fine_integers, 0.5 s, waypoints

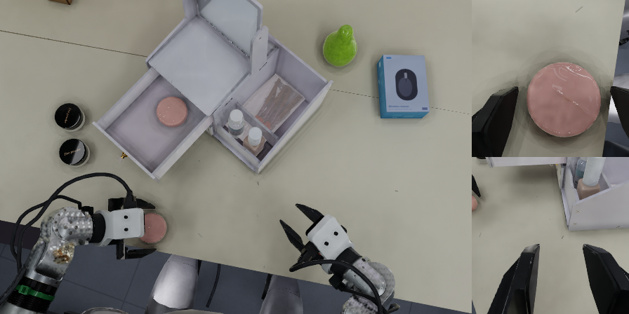R 232 -59 107, 45 78 -43, 86 -51 -1, 35. L 148 182 15, 23 -65 -72, -94 -34 1, 74. Camera 141 14 853, 21 6 -98, 28 -96 0
23188,-5886,10666,-19782,-11260,-12484,3485,14776,18239,1501,21031,-14751,8435,7424

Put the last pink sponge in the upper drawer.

23187,-5894,10650,-19775,-11272,-12466,3612,14833,18255,1497,21039,-14755,8449,4250
